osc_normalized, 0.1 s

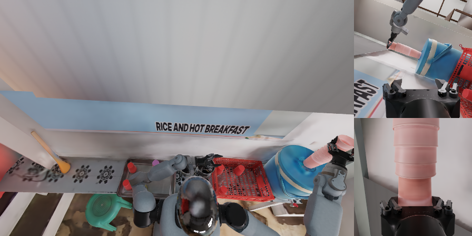R 338 -859 696, 75 -62 24, 65 76 -5, 76. L 315 -247 411, 7 -100 4, -37 -6 -93, 80. Camera -77 78 1312, 65 0 -76, 3 -100 3

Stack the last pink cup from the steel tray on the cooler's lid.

[-0.002, -0.007, -0.099, 0.000, 0.000, 0.000, 0.32, 0.000, 0.000, 0.000, 0.000, 0.000, 0.000, -0.57]
